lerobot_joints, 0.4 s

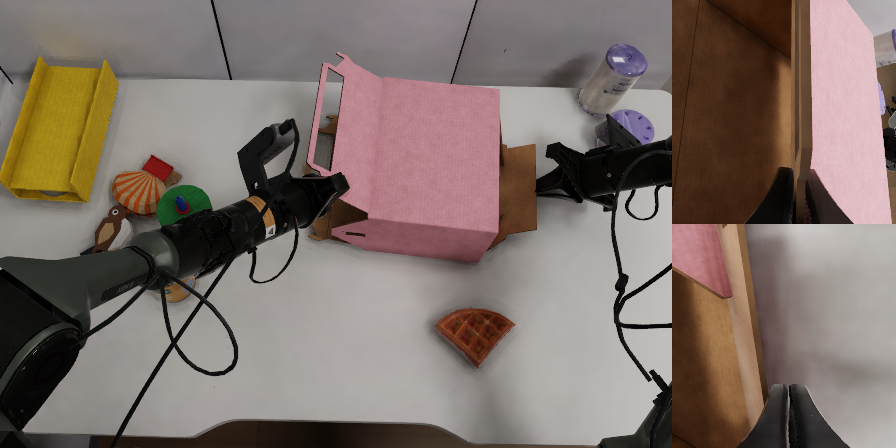R joints -22 130 -85 46 61 -31, 434 -319 50, 19 61 -77, -21 -74 -64, 0. L joints -33 108 -51 33 -29 -86, 379 -2 158, 57 -68 -45, -7 -59 80, 2. Camera 10 5 863, 40 -1 -91, 0 -100 1
{"right_j1.pos": -21.9, "right_j2.pos": 129.7, "right_j3.pos": -85.1, "right_j4.pos": 46.2, "right_j5.pos": 60.9, "right_j6.pos": -30.9, "right_grip.pos": 0, "left_j1.pos": -33.2, "left_j2.pos": 107.8, "left_j3.pos": -51.2, "left_j4.pos": 32.6, "left_j5.pos": -29.2, "left_j6.pos": -85.7, "left_grip.pos": 2}

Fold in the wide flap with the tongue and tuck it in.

{"right_j1.pos": -20.1, "right_j2.pos": 127.6, "right_j3.pos": -83.4, "right_j4.pos": 49.3, "right_j5.pos": 61.9, "right_j6.pos": -30.4, "right_grip.pos": 0, "left_j1.pos": -32.7, "left_j2.pos": 108.2, "left_j3.pos": -52.8, "left_j4.pos": 35.0, "left_j5.pos": -27.6, "left_j6.pos": -88.1, "left_grip.pos": 0}
